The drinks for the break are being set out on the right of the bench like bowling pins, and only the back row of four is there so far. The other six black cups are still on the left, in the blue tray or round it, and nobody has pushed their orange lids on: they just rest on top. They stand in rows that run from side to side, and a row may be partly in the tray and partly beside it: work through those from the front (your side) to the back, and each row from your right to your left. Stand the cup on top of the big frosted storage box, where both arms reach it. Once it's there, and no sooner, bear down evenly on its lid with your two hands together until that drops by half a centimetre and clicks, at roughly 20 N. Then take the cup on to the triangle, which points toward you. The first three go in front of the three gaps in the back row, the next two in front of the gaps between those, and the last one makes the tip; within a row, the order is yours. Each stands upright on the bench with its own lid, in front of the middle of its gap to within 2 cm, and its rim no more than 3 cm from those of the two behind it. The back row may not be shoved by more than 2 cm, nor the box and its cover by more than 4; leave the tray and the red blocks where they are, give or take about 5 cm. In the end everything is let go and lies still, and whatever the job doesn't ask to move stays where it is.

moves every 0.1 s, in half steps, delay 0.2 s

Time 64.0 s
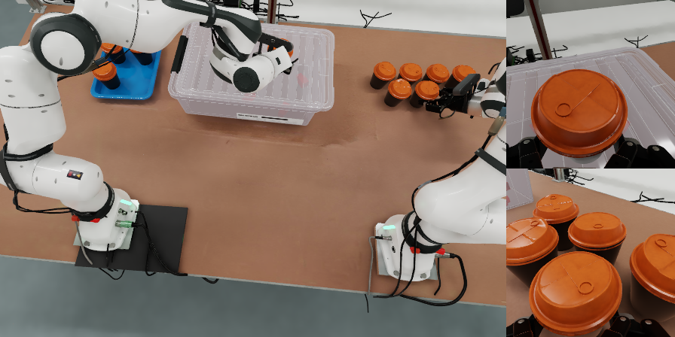C568 R685749429447560560575501566072e662616343 L529704439533558574591501459073e402617369

R501508504505504504490 L503508497499500498516
R501510504505504504490 L502506499500500500511
R501508502503504503514 L497482491502500501508
R500508500501502502506 L493460483
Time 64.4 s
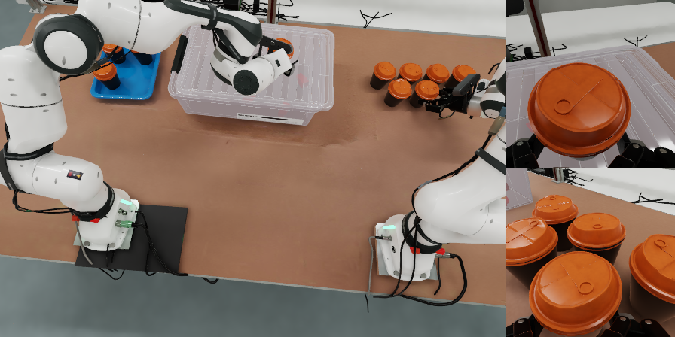C568 R685749430447559561576500565072e662616343 L529707439534559574591499459084e402618370

R498508499500500500517 L482440463
R498508499500500500514 L469426445
R507492492500500500508 L451414429
R517476484 L431410416
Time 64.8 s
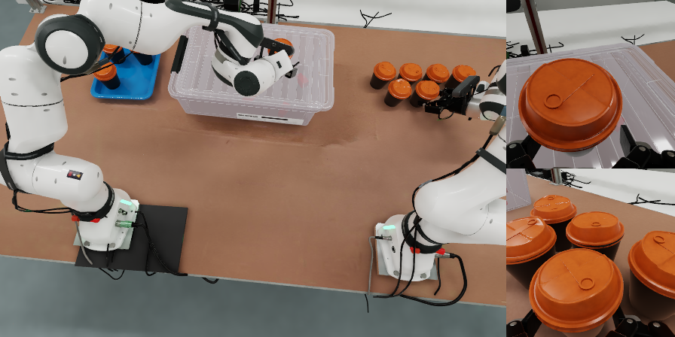C568 R685750430447557562576500565084e663617343 L531706437535558573591498458089e402618369

R531452468 L417408408503496505460
R540434451 L410410404505496506460
R535394448 L409416408505496506460e456386341
R524360449 L410424412504496507460e462394328
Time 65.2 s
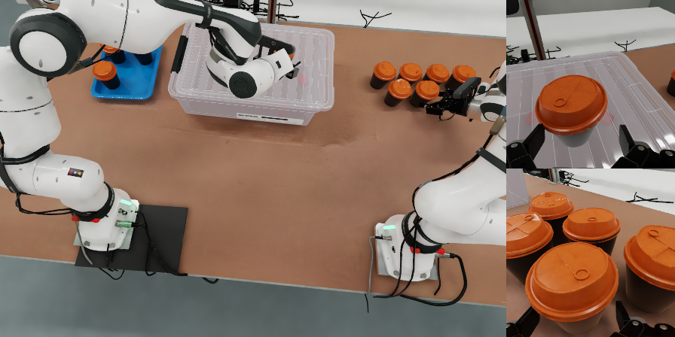C568 R688750429448558563577500564089e664616343 L530695426537558573590496457079e399609362

R501320456 L416442431504494507460
R482292461 L425454450506494508460
R457278464497494503460 L438476471506494508470
R438278464497492503460 L448492484504496507485
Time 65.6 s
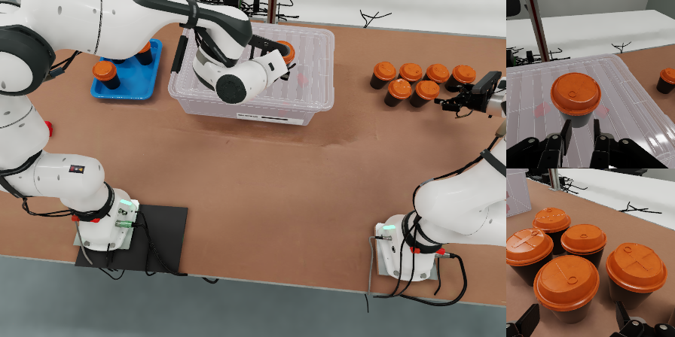C568 R696736426448557563576498564089e663610335 L524684415537558572590496457022e394598347

R405294467497486503460 L459502492501496504495
R381314470495482503460 L464504493
R350348478495474503460 L468502495
R330376482493470502460 L469500493
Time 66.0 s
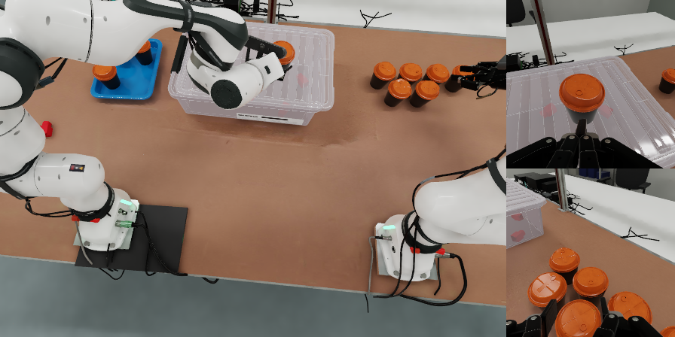C568 R690705427445557561573497568052e656597319 L521682412536557574590499457000e393595340

R312416487493466502467 L473494494
R305444489494464500483 L480486496
R302470490494462500490 L489482497506498502500
R304484491492462500500 L496482499506500502500
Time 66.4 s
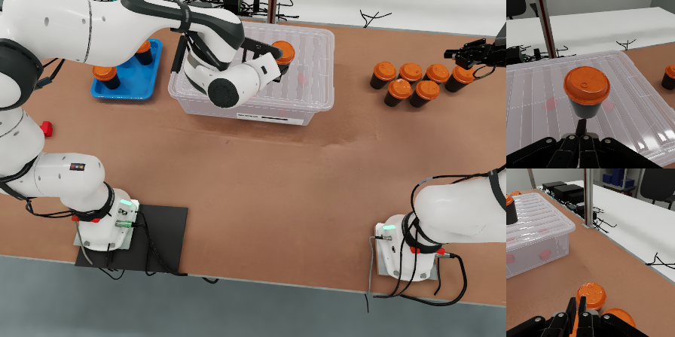C568 R666686429436556552562498578005e649592308 L518684412535559573591498458000e393594339

R308488492492462498500 L500488500
R311488495492462498500 L502494501
R316486501495462496500
R322488509495462496500 L503504503
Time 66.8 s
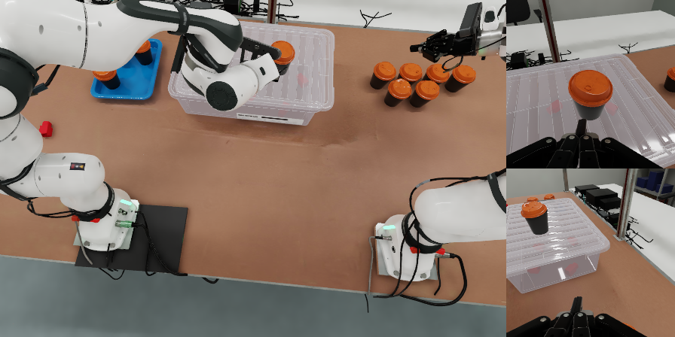C568 R635684432426555538545498589000e645591309 L516682411534557575591500459000e393593334

R323492518493462496500 L503506503
R324498522493462496500 L504504501
R325502526493460496500 L504504501
R325504526494460494500 L506504500
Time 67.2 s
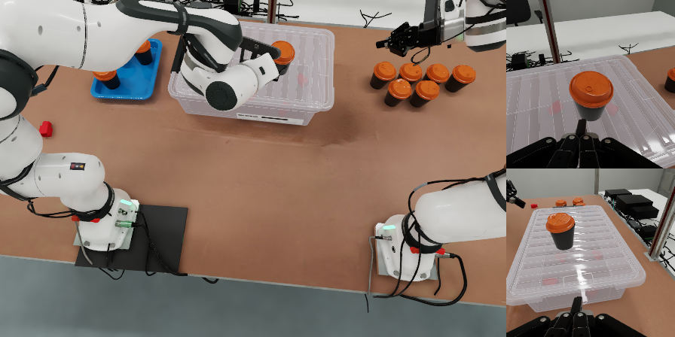C568 R606682434420555523526498596000e640592312 L516681412534557575591500459000e393593334

R335504527494462494500 L504504499
R341502527494464494500 L504504499
R368500523494468492500 L504504499
R391500521494472492500 L504504501
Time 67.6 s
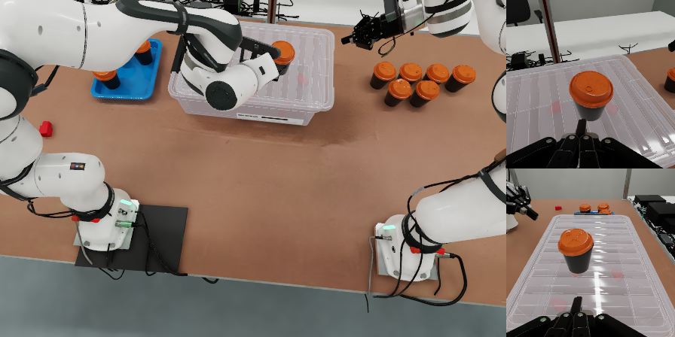C568 R577682437417555507507498600000e635597323 L516681412534557575591500459000e393593334

R428498516494480492500 L504504501
R455498511496486493500 L504504501
R482496505496492493500 L504502501
R496496499496494493500 L504500501
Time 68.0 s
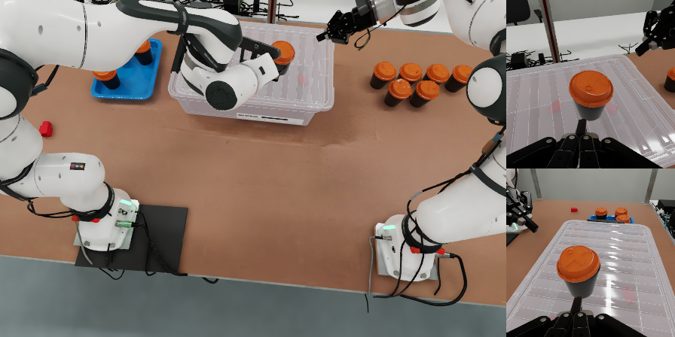C568 R560682440416555496494498600000e631602332 L516682412534557575591500459000e393593334

R504494495494496492500 L504498501
R505494491494498492500 L504496501
R507496492495498490500 L504496501
R507496492495498490500 L504496501
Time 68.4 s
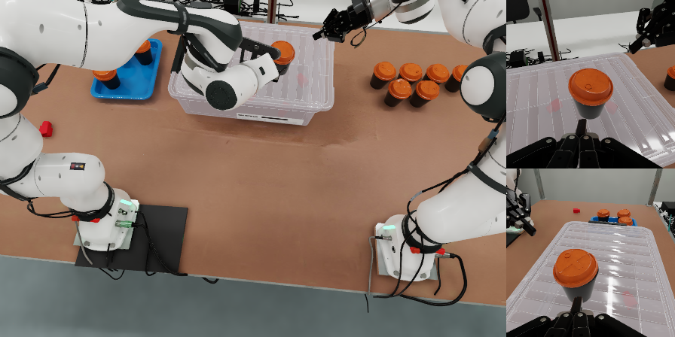C568 R557682442416554494492498600000e630604335 L516682411534558574591499459000e393593335

R504496493496498493500
R502496494
R501498496
R501500496
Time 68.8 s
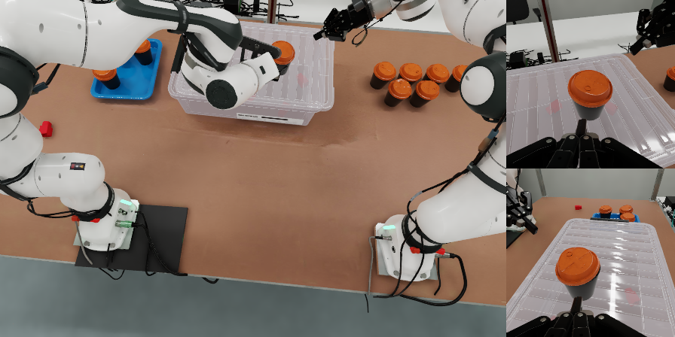C568 R558682441418557492491500600000e630604335 L517682412534558574591499458000e393593335

R503500497
R503500497
hold
hold
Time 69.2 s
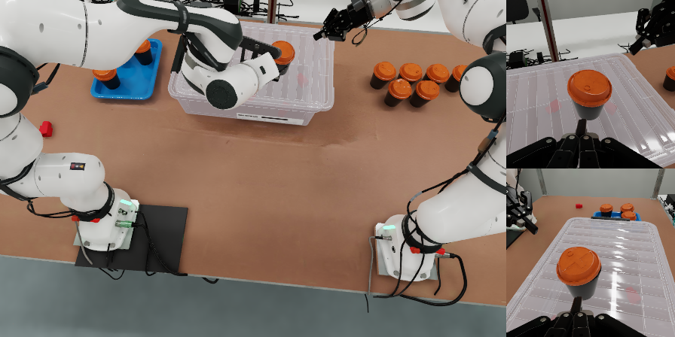C568 R558682441419558492490501600000e629604335 L517682412535558574591499458000e393593335

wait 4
R490498497 L503500511
R480498496 L506500521
R453498496 L519500548
R428498495 L529502569
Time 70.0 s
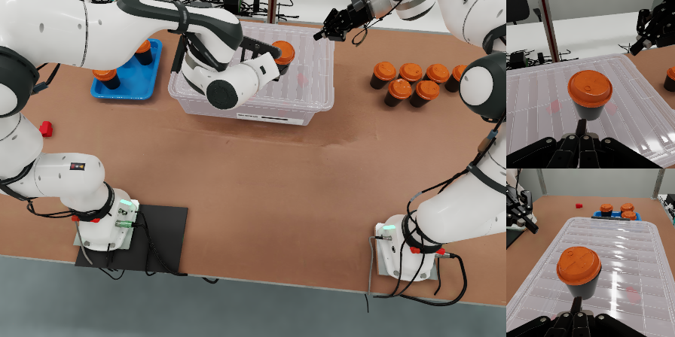C568 R557682441419558492490501600000e629604334 L517682412534558574591500459000e393594336

R408498499 L540504587
R396498504 L548510596
R402498508501504502500 L550512590
R411502513501506504500 L548512582
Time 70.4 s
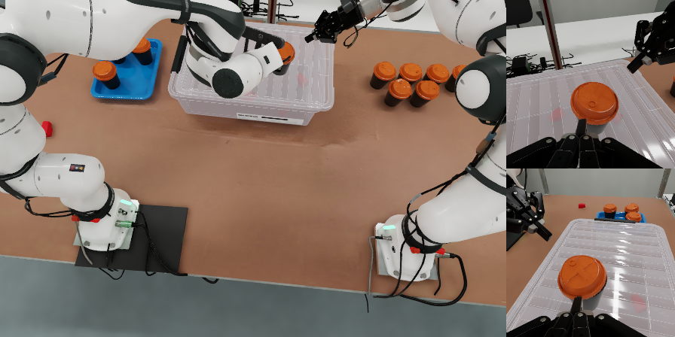C568 R548682438420559490489501599000e627604334 L519681421533557575592501460000e393597344

R436516518501506504500 L539518558
R455530524500506506500 L531522536
R472534525500506506500 L522518517
R481532528500506508500 L515510507
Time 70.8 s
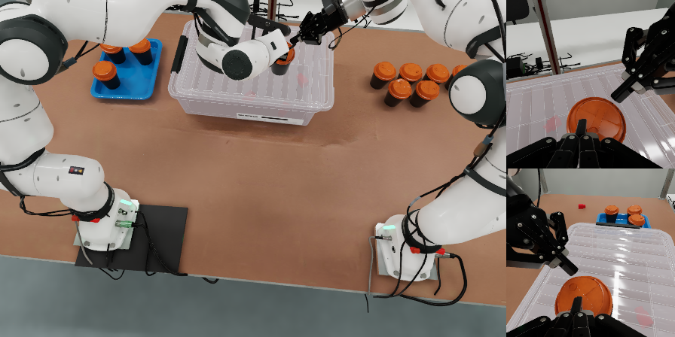C568 R537682436420560491489500599000e623604333 L524685433533559574591500460000e396604356

R484526524502504509500 L510500501505502497500
R485520523502504507500 L508496500506500495500
R485518521504502507500 L507502498506500495500
R485520521504502507500 L504506499506500495500
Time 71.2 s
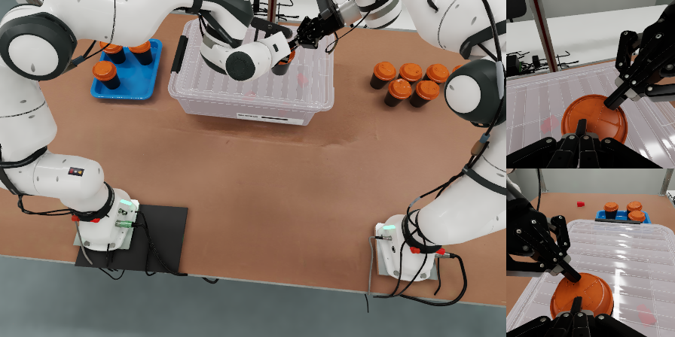C568 R536687436420560491490502599000e622606335 L525688434533560573591500459000e397607360

R486524519504502507500 L505510497
R486526519502504507500 L505514497
R488524519502504507500 L504514495
R488524517502504507500 L504514495
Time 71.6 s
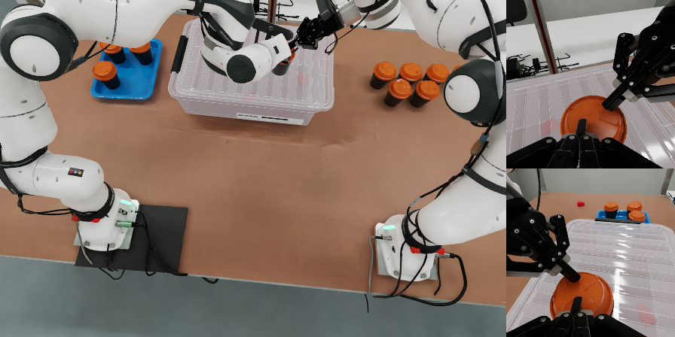C568 R536687437420560491489502599000e622606335 L526689435533558574591502458000e398607360

R488522517502502507500 L504512495
R488522517502502507500 L504512495
R488522517502502507500 L504512495
R488522517502502507500 L504512495
R489522515 L502512494
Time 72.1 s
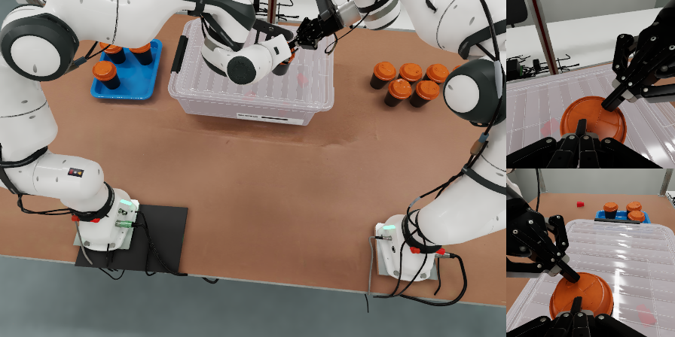C568 R536687437420559491490502599000e622606335 L526689435533558575591502458000e398607360

R492518512 L499512496
R493512508 L497510495
R496506505 L497506497
R497506503 L497506495
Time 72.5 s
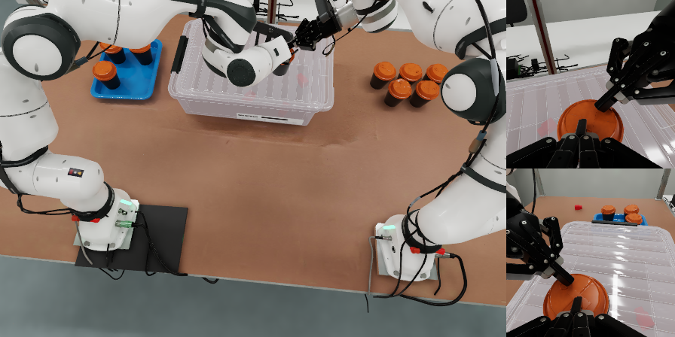C568 R535689438418557492491501600000e622607337 L527690435534557575591500459000e398608360

R499506502 L497506495
R499506502 L497506495
R499506502 L497506495
R499506502 L497506495
R499506502 L497504495
R499506502 L497504495
R499506502 L497504497
R499506502 L497504497
R499506502 L497504497
R499492502 L497490497
R499476502 L497474495
R499450502 L497450497
R501428502 L495424496
R518424497 L479418500498496501500
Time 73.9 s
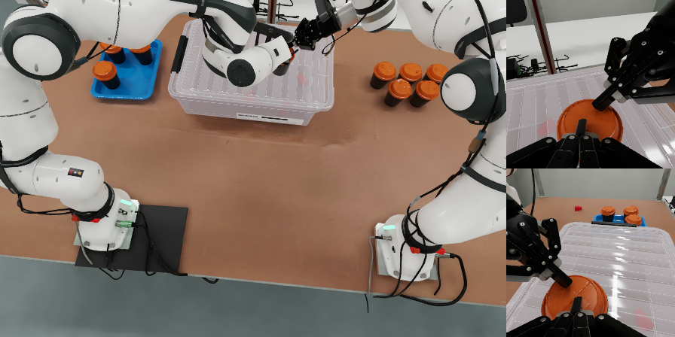C568 R534689439418557492490500600000e622608337 L527689434534557575591500459000e398608360

R535424490 L463410505501494502500
R556448481497500495540 L422418510503484503500
R574466476497500495540 L385434507505476504500
R575490473497500495540 L338448503506466506540
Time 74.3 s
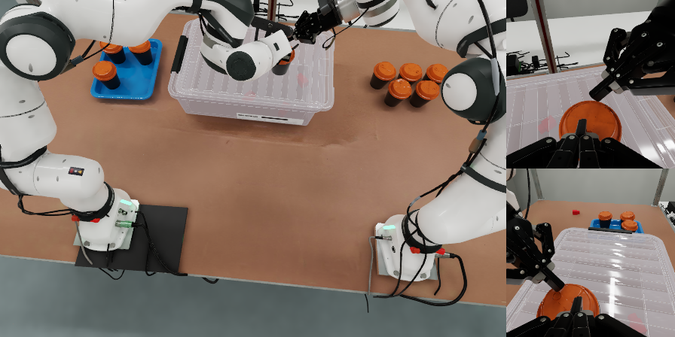C568 R534683441417556493491499600000e623607337 L525686434533559574592497461000e396606359

R571508467497498495540 L306458500507458504540
R559518465497496495540 L285460498509452505540
R548522466499496496540 L275460497511448505540
R540524470499496498536 L271458496513446506540
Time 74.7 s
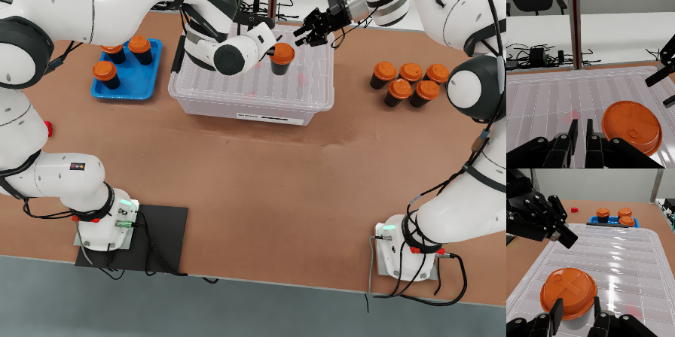C568 R542686442417556494492499600047e625607337 L507684436521562576597497475021e391599349

R537526476499498498523 L275456497515446507540
R535530481499498498510 L277454499517446505537
R533532487 L280452500516446503525
R528526492 L287452500514446502513e513500341
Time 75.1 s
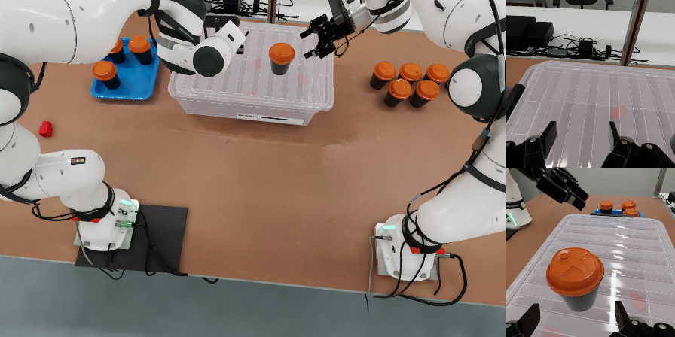C568 R547693440418557493491500600088e626607338 L476686437500563578600499500070e390591327

R525518493 L291452499515448500500e508506364
R518502495 L299454495513450500500
R514488494 L304458493511450499500
R510478495 L304458491510448501500
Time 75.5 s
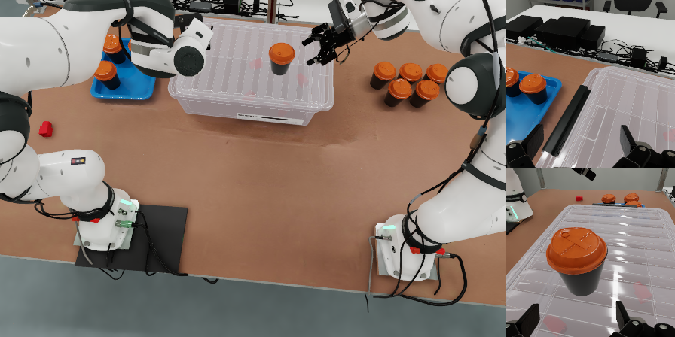C568 R550701439419558491490501600089e626609340 L444687438478561576596502526089e391590310

R510474495 L304456491510448501500
R510472495 L308462492510450501500
R510472495 L307468494510450501500
R508472494 L313490496511454499500
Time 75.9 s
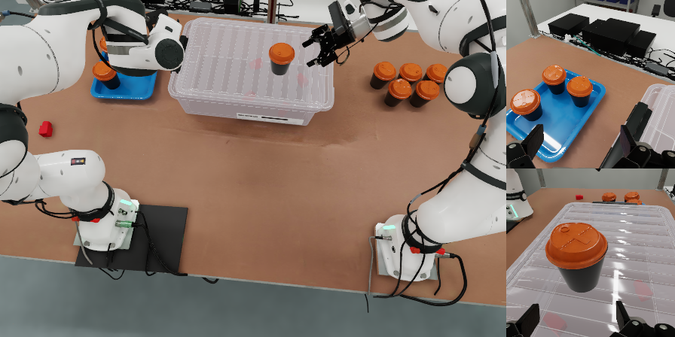C568 R550702439419558491490501599089e626609340 L415687439459560569587502550089e391590304

R507474492 L323508497508456500500
R503480489 L344534499510464501500
R500490485 L361556504510472503500
R500498487 L395586508508480502500
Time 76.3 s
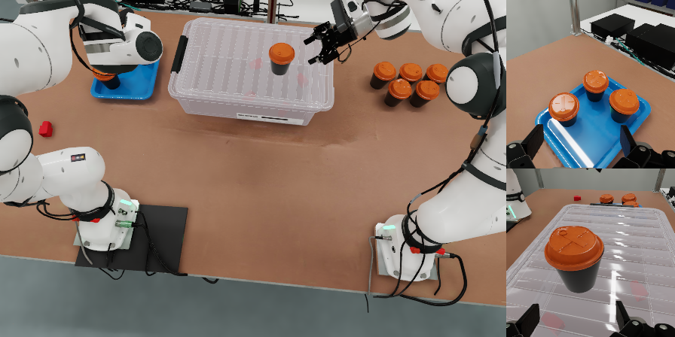C568 R552699440419558493491500600089e627608339 L387692438444560557573502569089e391590305

R498504491 L421610512504488499500
R497506495 L451624518502494499500
R498504499 L465630521
L482632524502500499500
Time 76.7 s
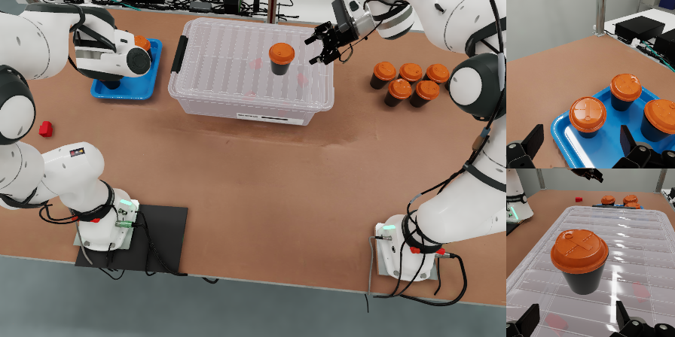C568 R552698438419558492491500600089e627607338 L369707436438557553565501576089e388590317

R501500504 L493630529502504499500
R501500504 L500616535502506499500
L500604535
L495572536502502499500
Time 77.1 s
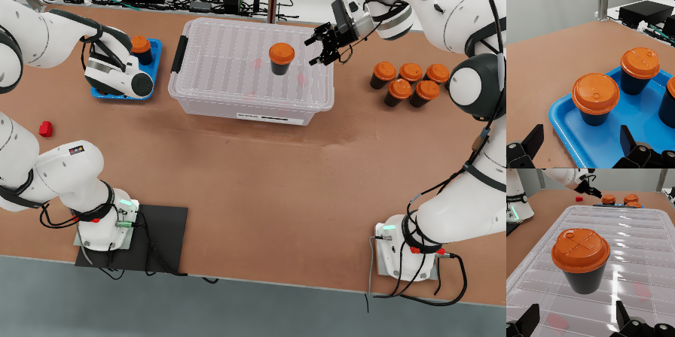C568 R552699438419558492491501600089e627607338 L366729434439558554567501574089e376593338

L493544536
L491508535506500502500
L491484535509500505500
L491468535509500505500
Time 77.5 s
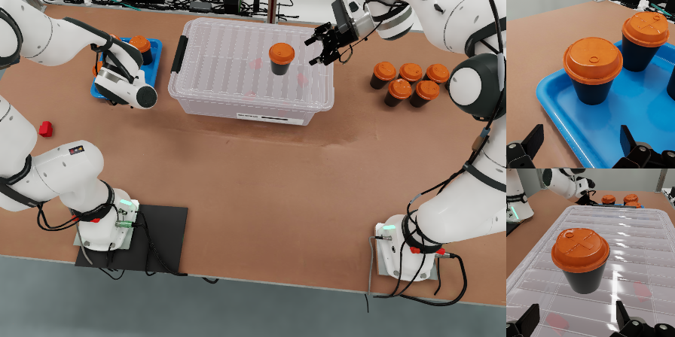C568 R552699438419558492491501600089e627607338 L366745434442561554568501573089e367600354

L490464533510500507500
L491464531508500507500
L491464529508500507500
L492468525507500504500
